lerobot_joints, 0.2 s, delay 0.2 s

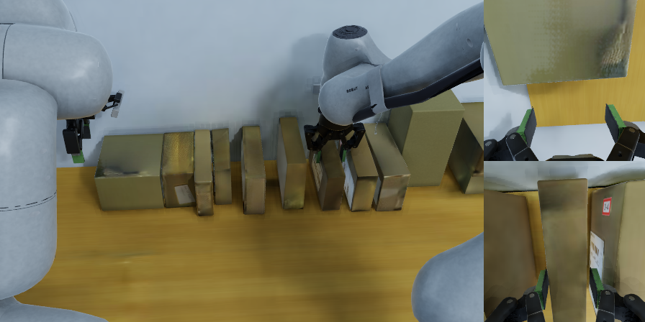R joints -35 34 47 -113 -38 136 34, 621 -216 99, 9 -1 -100, -1 -100 1, 55. L joints -11 27 19 -105 -10 129 103, 638 373 132, -1 0 -100, -100 0 1, 88. Camera -330 53 892, 77 -4 -64, -6 -100 0
{"right_j1.pos": -35.4, "right_j2.pos": 33.9, "right_j3.pos": 46.9, "right_j4.pos": -112.8, "right_j5.pos": -37.5, "right_j6.pos": 135.8, "right_j7.pos": 33.9, "right_grip.pos": 63, "left_j1.pos": -11.3, "left_j2.pos": 26.7, "left_j3.pos": 19.0, "left_j4.pos": -105.0, "left_j5.pos": -10.1, "left_j6.pos": 129.5, "left_j7.pos": 103.4, "left_grip.pos": 100}

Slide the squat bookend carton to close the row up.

{"right_j1.pos": -42.7, "right_j2.pos": 23.8, "right_j3.pos": 54.1, "right_j4.pos": -116.8, "right_j5.pos": -27.8, "right_j6.pos": 133.3, "right_j7.pos": 27.6, "right_grip.pos": 62, "left_j1.pos": -11.0, "left_j2.pos": 30.9, "left_j3.pos": 17.1, "left_j4.pos": -106.3, "left_j5.pos": -11.7, "left_j6.pos": 135.1, "left_j7.pos": 103.1, "left_grip.pos": 100}
